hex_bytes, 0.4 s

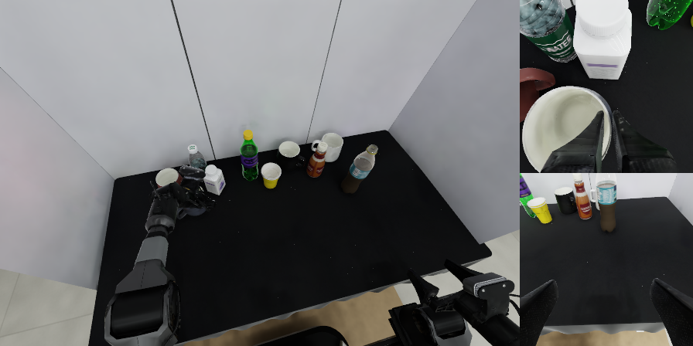R 412 574 112, -21 50 84, 98 5 21, 100. L -193 676 359, 15 88 45, 96 -1 -29, 9. Camera 758, 0 82 57, 100 0 0

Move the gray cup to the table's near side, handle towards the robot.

80080080080080080000080981271F84C7F475FFF2
